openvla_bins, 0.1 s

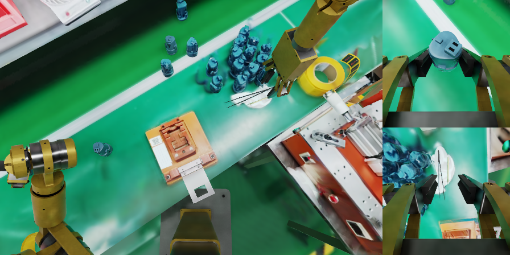R 240 -124 687, 2 24 97, 31 92 -24, 39. L -546 133 713, -59 18 79, 3 -97 25, 42. Camera 766, -2 -25 -97

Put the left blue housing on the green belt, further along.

128 128 128 128 128 128 113 138 115 131 128 130 139 71
